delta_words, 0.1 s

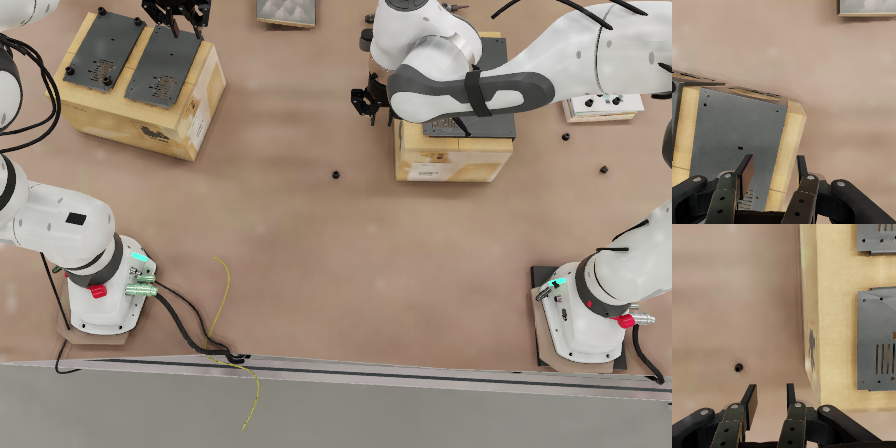R 106 996 580, -1 100 -2, 100 1 -4, 32. L -312 963 773, 0 100 -2, 100 0 -5, 45. Camera 1205, 1 94 33, 100 -1 0

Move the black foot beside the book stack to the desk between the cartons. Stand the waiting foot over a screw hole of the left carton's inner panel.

R right 51 up 21 away 9 tipaway 1 tipright 1 open 1 L right 31 down 4 near 27 tipaway 1 ccw 1 close 1
